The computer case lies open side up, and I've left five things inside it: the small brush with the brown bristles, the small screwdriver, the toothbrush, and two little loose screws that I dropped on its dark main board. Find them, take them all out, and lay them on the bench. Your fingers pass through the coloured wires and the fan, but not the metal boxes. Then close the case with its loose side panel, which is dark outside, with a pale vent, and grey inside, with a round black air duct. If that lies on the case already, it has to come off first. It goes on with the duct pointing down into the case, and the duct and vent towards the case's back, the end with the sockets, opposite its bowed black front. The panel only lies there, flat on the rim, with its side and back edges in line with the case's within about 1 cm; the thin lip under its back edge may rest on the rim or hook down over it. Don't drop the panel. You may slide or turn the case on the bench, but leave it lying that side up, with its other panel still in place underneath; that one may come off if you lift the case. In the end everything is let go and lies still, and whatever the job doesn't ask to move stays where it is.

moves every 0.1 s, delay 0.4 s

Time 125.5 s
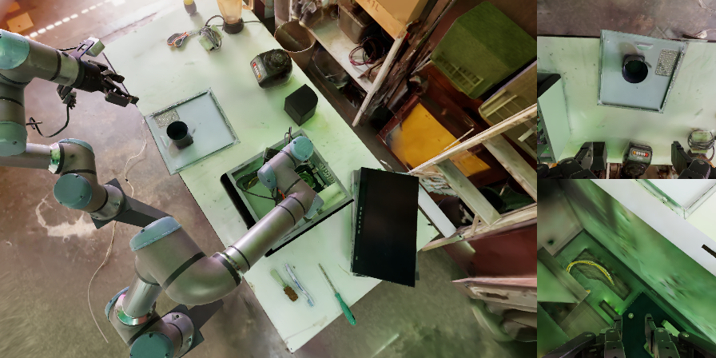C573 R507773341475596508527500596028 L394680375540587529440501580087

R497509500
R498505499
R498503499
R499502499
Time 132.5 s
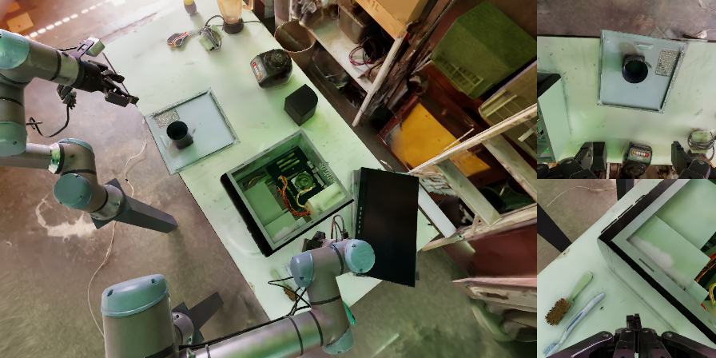C573 R535742258474596507524500597001 L394680375540587529440501580087

hold
hold
hold
hold
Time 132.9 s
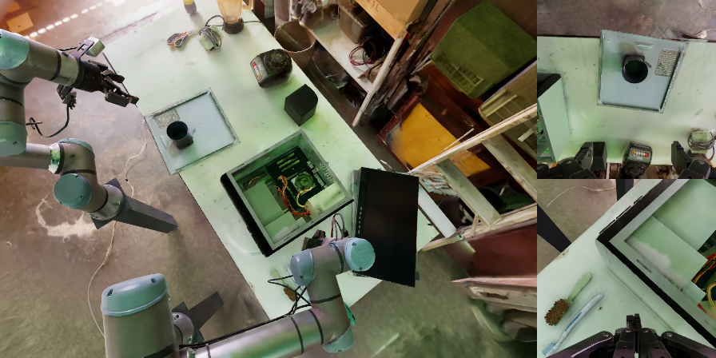C573 R535742259474596507524500597001 L394680375540587529440501580087

R501511498
R503537493
R504572486500499500499
R500604479500498500499
R494624473
R492600477
R487593477500498500499
R486572481
R489550487
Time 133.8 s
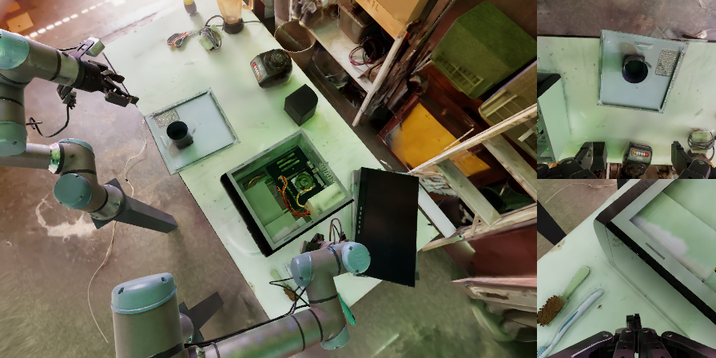C573 R536760256474596507524499597001 L394680375540587529440501580087

R492532491
R496517495
R498509497
R499504499
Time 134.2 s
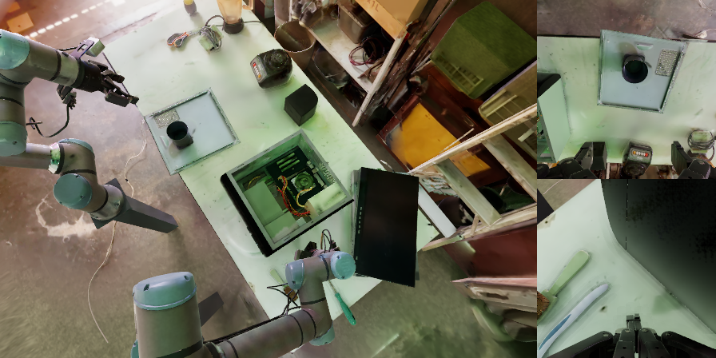C573 R533782250474596507522499598001 L394680375540587529440501580087

R500502499
hold
hold
hold
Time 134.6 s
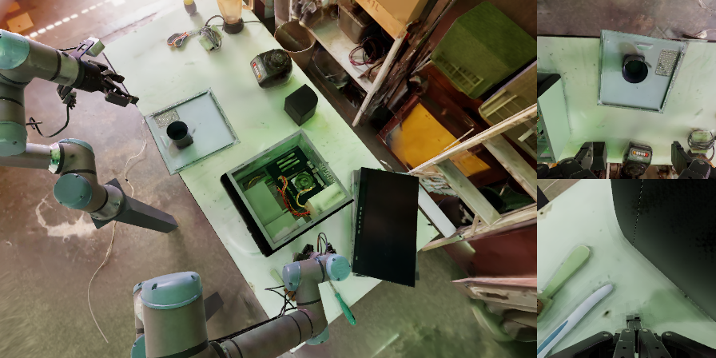C573 R532786249474596506522499598001 L394680375540587529440501580087

hold
R500499500500500500531
R500499500500500500531
R500499500500500500531
R500499500500500500531
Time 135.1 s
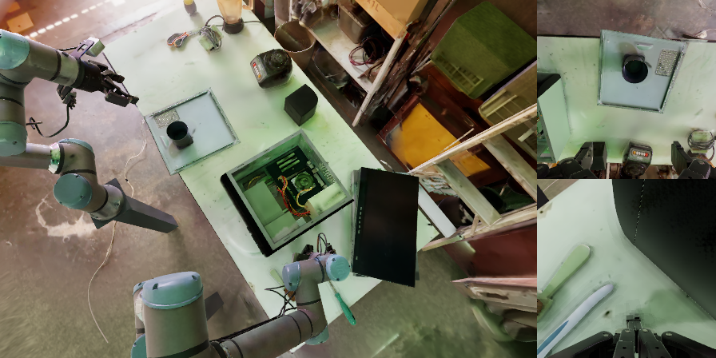C573 R532786249474596506522500598001 L394680375540587529440501580087

R500499500500500500522
R500499500500500500506
hold
hold
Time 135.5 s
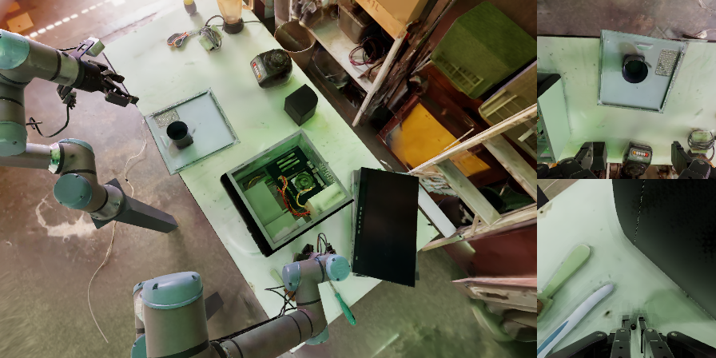C573 R532786249474596506522500598026 L394680375540587529440501580087

R504489503500499500500
R512463510500497499500
R519426518501493498500
R521389526501490496500
R517402522501491497500
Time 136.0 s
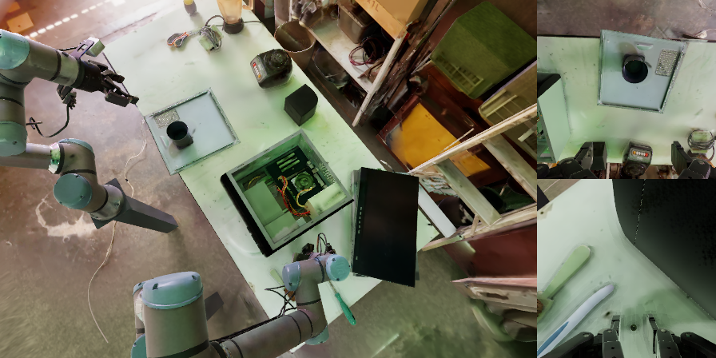C573 R532786249474596506522500598032 L394680375540587529440501580087

R511386523501490496500
R503386521501491496500
R499398518501492497500
R497425513501494498500
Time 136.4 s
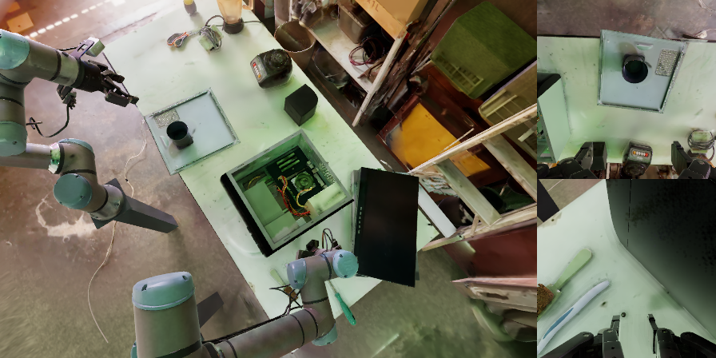C573 R537768253475597505516499599032 L394680375540587529440501580087

R496453508500496499500
R497475505
R498488503
R499494502
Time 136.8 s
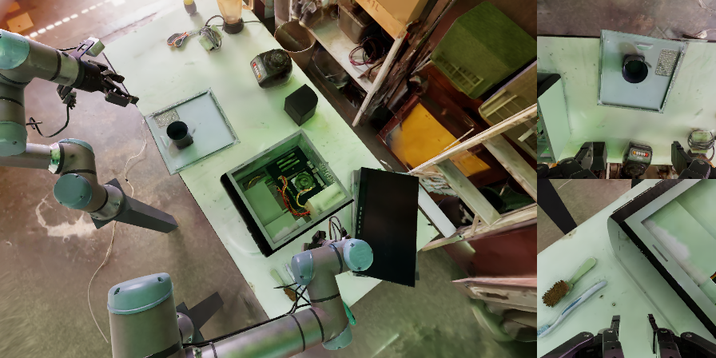C573 R538743258478597505509497600032 L394680375540587529440501580087

R500498501
R500499501
hold
hold
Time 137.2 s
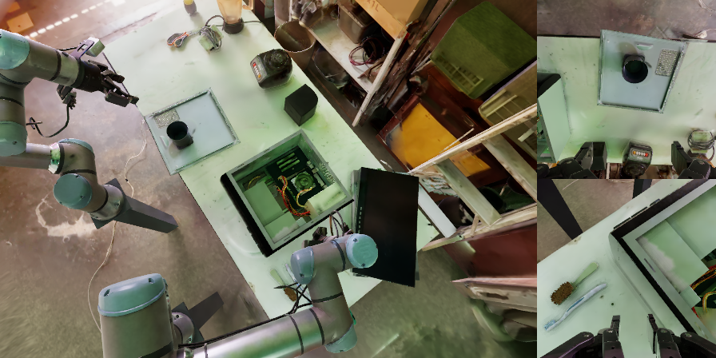C573 R537736259478597504508498600032 L394680375540587529440501580087

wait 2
R500502517500498499500
R498504561500493497500
R490508619500486495500
R490508611500487495500
R473511649500483494500
R475510614500487495500
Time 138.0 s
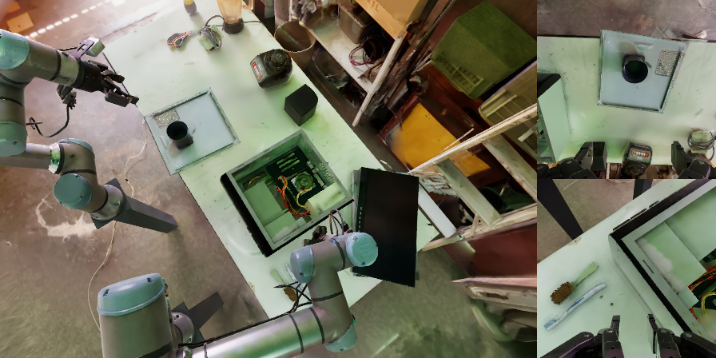C573 R537736261478598504506498600032 L394680375540587529440501580087

R461513631501486495500
R468510597501489496500
R466510587501491497500
R476507559500494498500
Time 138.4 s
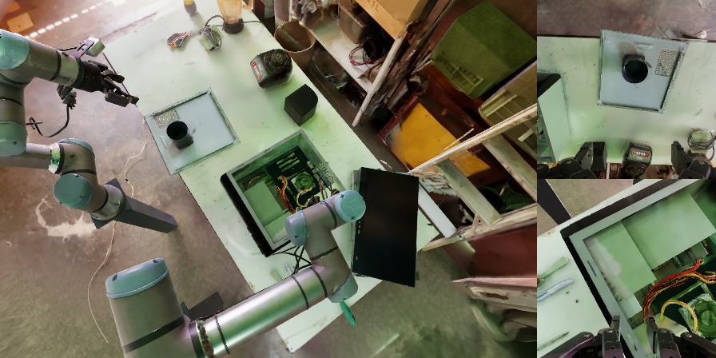C573 R534738292483598501494498600032 L394680375540587529440501580087

R484505537500496499500
R491504521
R495503510
R497502504
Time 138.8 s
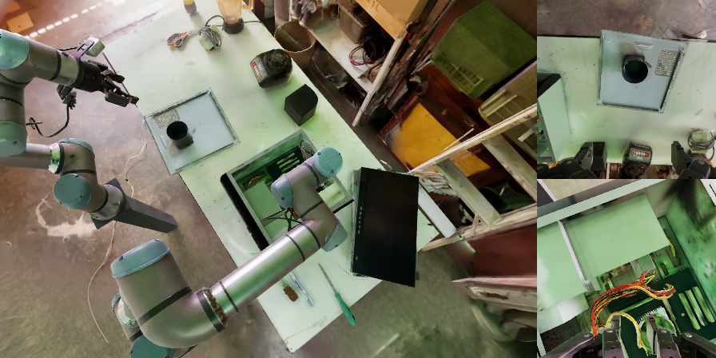C573 R525740315486599500484497599032 L394680375540587529440501580087

R499502502
hold
hold
hold
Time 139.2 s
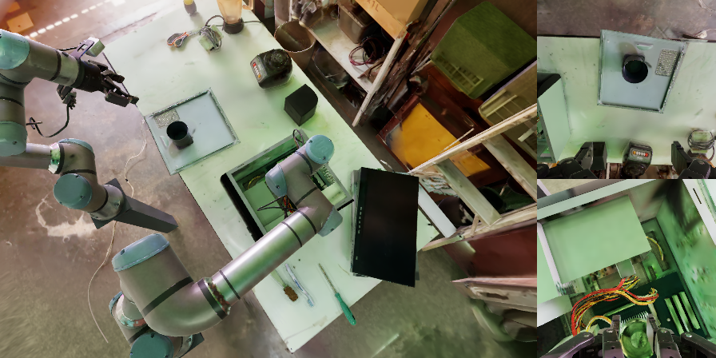C573 R523741320486599500482497598032 L394680375540587529440501580087

hold
hold
hold
R502509504500497498500
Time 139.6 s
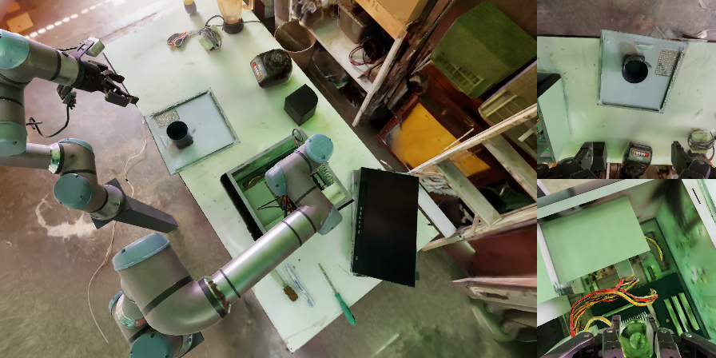C573 R523741321486599500482498598032 L394680375540587529440501580087

R505532517501489495500
R508562534502479492500
R506588548503470489500
R504599552503466487500
R501589546502470489500
R499564532501478492500
R498540520500486495500
R498522510500493497500
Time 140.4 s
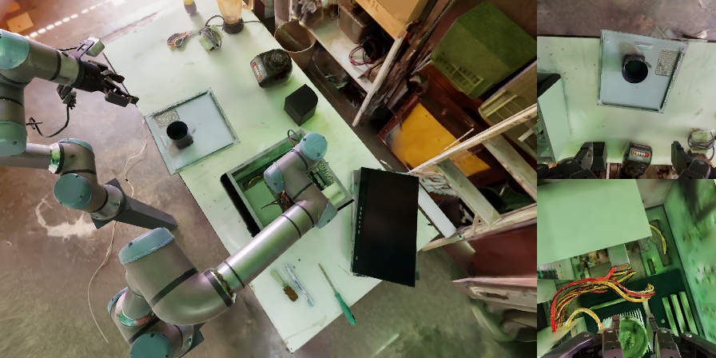C573 R525756329493600500465498594032 L394680375540587529440501580087

R498511505500496499500
R499506502
R499503501
hold
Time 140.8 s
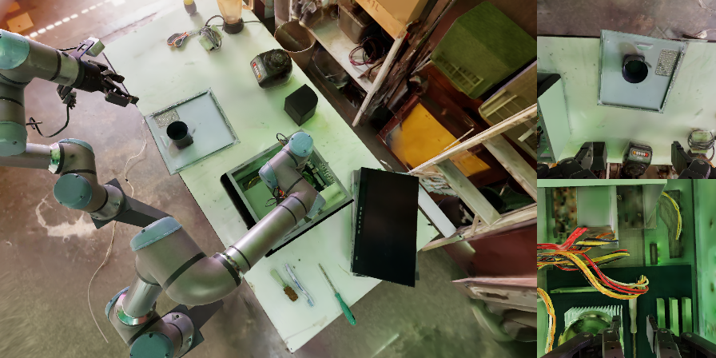C573 R525771336500600500449500586032 L394680375540587529440501580087

hold
hold
hold
hold
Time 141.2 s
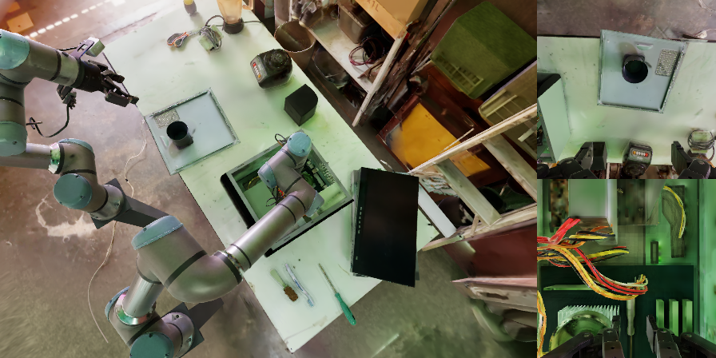C573 R525772337500600500447500585032 L394680375540587529440501580087

R496500497
R493501495
R490502492
R488501492
R490501493
R491503494
R493504495
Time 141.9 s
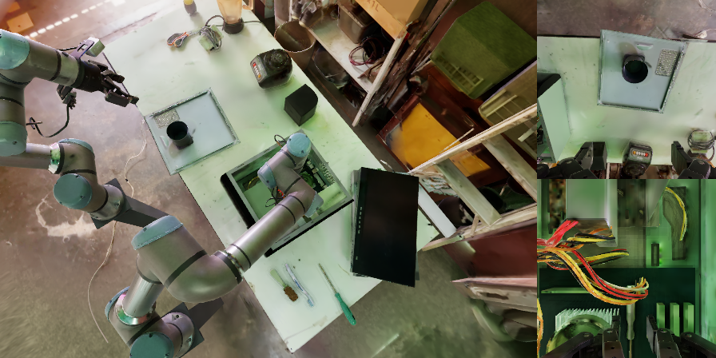C573 R524773336500600500447500585032 L394680375540587529440501580087

R494505495
R496506497
R497507498
R498507499
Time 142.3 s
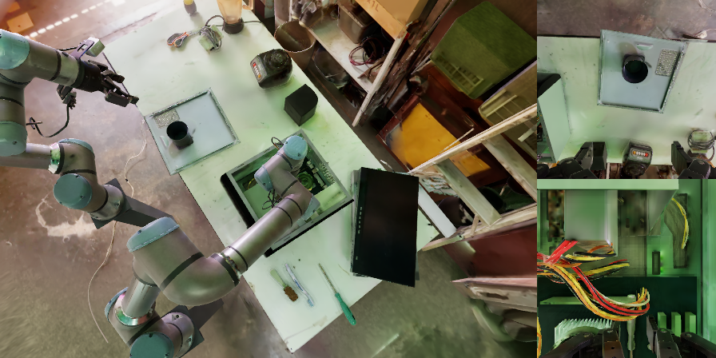C573 R521774334500600500447500585032 L394680375540587529440501580087

R499506499
R500507500
R500507500
R500507500
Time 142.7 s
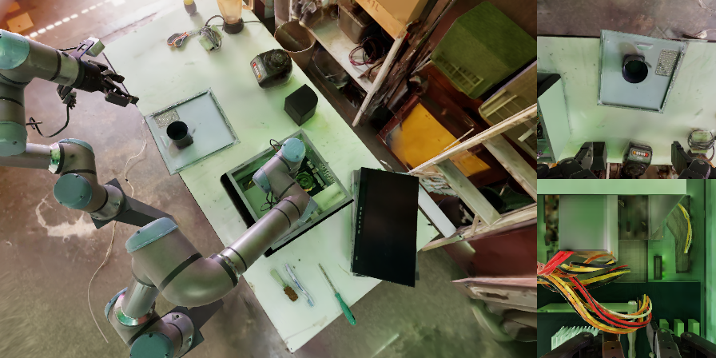C573 R520776333500600500447500585032 L394680375540587529440501580087

R500507500
R500506500
R500506500
R500505500
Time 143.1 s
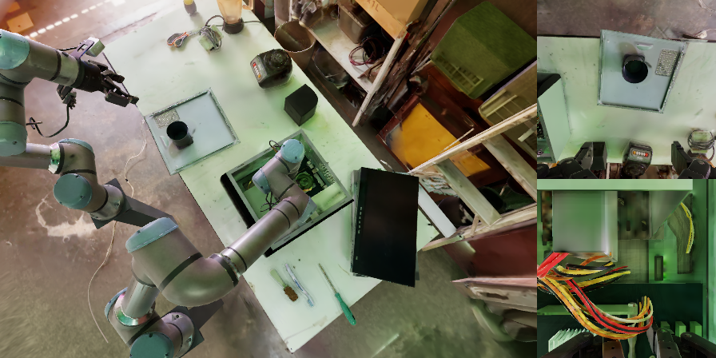C573 R520778333500600500447500585032 L394680375540587529440501580087

R500505500
R500504500
R500504500
R500504500
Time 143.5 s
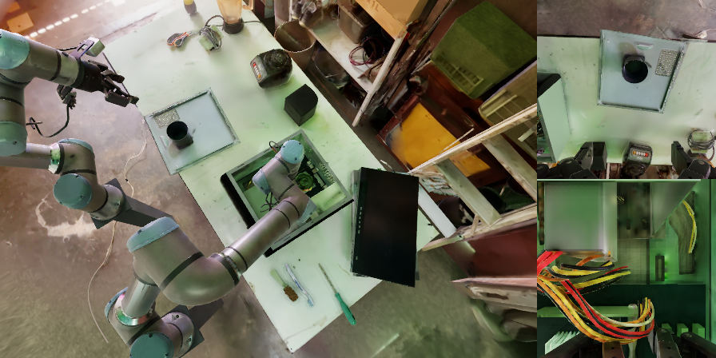C573 R520779333500600500447500585032 L394680375540587529440501580087

R500504500
R500504500
R500504500
R500505500
